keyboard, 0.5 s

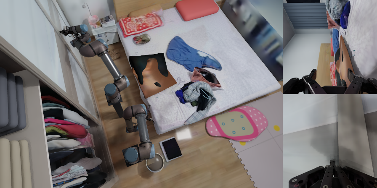R -896 1349 1301, -97 25 6, -6 0 -100, 0. L 98 1816 586, 39 0 92, -1 100 1, 83. Camera 1977, 0 93 38, 100 0 0

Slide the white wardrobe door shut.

R> d8 r7 s20 L> x1
